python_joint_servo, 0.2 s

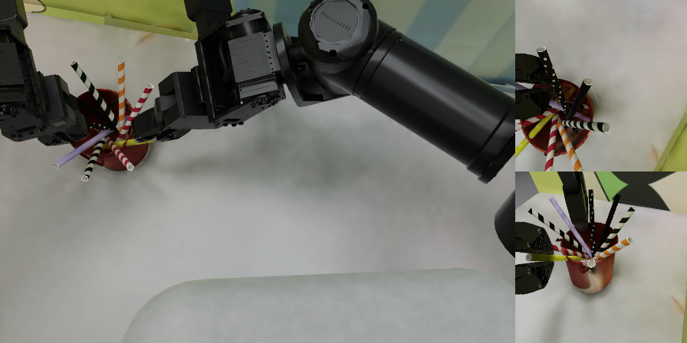R joints -67 -3 85 -68 -142 47 -38, 306 229 137, -25 57 -79, 32 -72 -62, 7. L joints 62 98 33 -122 154 14 58, 291 338 105, 0 1 -100, 48 -88 0, 2. Camera 157 37 887, 18 4 -98, 22 -98 0
right.servo_j([-1.162, -0.054, 1.489, -1.183, -2.485, 0.823, -0.664])
right.gripper.move(0.007)
left.servo_j([1.090, 1.713, 0.573, -2.128, 2.691, 0.249, 1.018])
left.gripper.move(0.002)

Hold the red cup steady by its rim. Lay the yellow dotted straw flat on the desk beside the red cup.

right.servo_j([-1.175, -0.069, 1.484, -1.216, -2.525, 0.815, -0.715])
right.gripper.move(0.004)
left.servo_j([1.091, 1.711, 0.572, -2.131, 2.689, 0.250, 1.018])
left.gripper.move(0.000)
